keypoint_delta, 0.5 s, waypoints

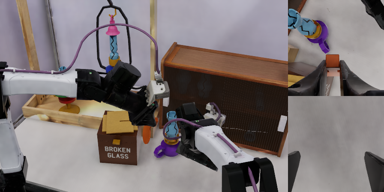R 181 747 760, 38 73 57, 82 2 -57, 86. L 26 631 813, 78 57 27, 16 24 -96, 15. Camera 884, 0 55 83, 100 0 0

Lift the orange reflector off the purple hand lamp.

R500500500 L443521474453548475469556446
